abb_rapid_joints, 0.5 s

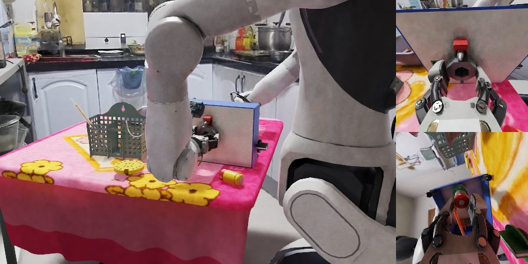R joints -33 -48 -17 -55 89 -27 62, 451 -113 85, 18 98 -11, -26 -6 -96, 34. L joints 25 -69 51 -67 23 -8 67, 371 11 89, 18 -98 0, -98 -18 1, 61. Camera -159 890 395, 52 -81 -28, -84 -54 0
T_ROB_R: MoveAbsJ [-32.8,-47.8,-16.6,-54.8,89.4,-27.3,61.7], vmax, fine, tool0;
T_ROB_R: g_MoveTo 34.1;
T_ROB_L: MoveAbsJ [25.4,-68.6,51.0,-66.8,23.2,-7.8,67.0], vmax, fine, tool0;
T_ROB_L: g_MoveTo 61.3;

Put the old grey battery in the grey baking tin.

T_ROB_R: MoveAbsJ [-28.0,-42.4,-17.5,-57.3,85.7,-23.5,60.0], vmax, fine, tool0;
T_ROB_R: g_MoveTo 0.0;
T_ROB_L: MoveAbsJ [25.4,-68.6,51.0,-66.8,23.1,-7.8,67.1], vmax, fine, tool0;
T_ROB_L: g_MoveTo 20.3;
